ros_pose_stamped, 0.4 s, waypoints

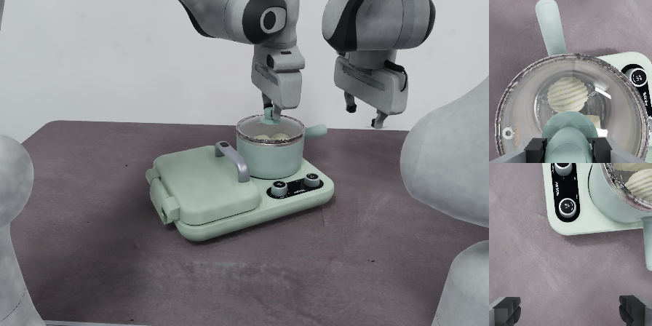R 500 -247 200, 0 0 -100, 91 42 0, 78. L 539 -52 190, -2 2 -100, -93 -37 1, 32. Camera -335 -46 536, 87 6 -48, 6 -100 0
right_pose: {position: {x: 0.5004, y: -0.2467, z: 0.2004}, orientation: {x: 0.537, y: 0.843, z: 0.001, w: 0.001}}
right_gripper: {position: 0.0780}
left_pose: {position: {x: 0.5389, y: -0.0516, z: 0.1904}, orientation: {x: -0.827, y: 0.562, z: 0.012, w: 0.002}}
left_gripper: {position: 0.0325}

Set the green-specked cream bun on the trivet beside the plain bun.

right_pose: {position: {x: 0.5001, y: -0.2471, z: 0.2012}, orientation: {x: 0.534, y: 0.845, z: -0.003, w: 0.000}}
left_pose: {position: {x: 0.5368, y: -0.0506, z: 0.1906}, orientation: {x: -0.827, y: 0.562, z: -0.002, w: 0.000}}
left_gripper: {position: 0.0522}
